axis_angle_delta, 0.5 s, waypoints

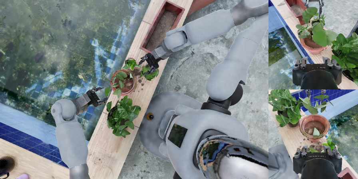R 319 -231 142, 34 50 -80, 83 -56 0, 55. L 452 -38 147, -33 -50 -80, -83 56 -1, 55. Camera 279 -39 1370, 3 -6 -100, -92 -39 0

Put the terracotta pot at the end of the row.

right position: 1.7 2.9 -5.0; rotation: -0.86 0.50 -0.08 1.3; gripper: 5.4
left position: -1.9 -2.1 -5.2; rotation: 0.71 -0.66 -0.25 0.4; gripper: 5.4
